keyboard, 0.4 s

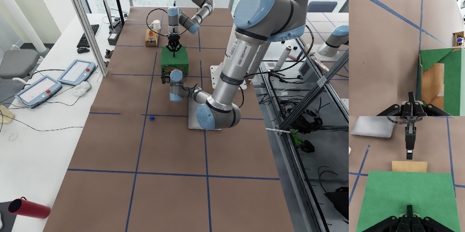R -7 884 1219, 1 94 -34, -100 0 -4, 0. L 2 965 1037, -2 72 69, -2 -69 72, 0. Camera 1013, 0 82 58, 100 1 0

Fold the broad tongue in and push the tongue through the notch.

L> a1 r10 w18 x1
